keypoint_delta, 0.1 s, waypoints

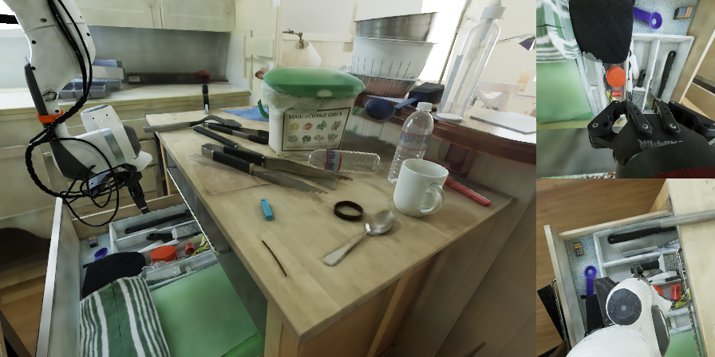R -390 517 724, 13 98 14, -53 -5 85, 38. Camera 312, 2 48 88, 100 -4 0

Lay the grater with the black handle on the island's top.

R508567533498499506503499499
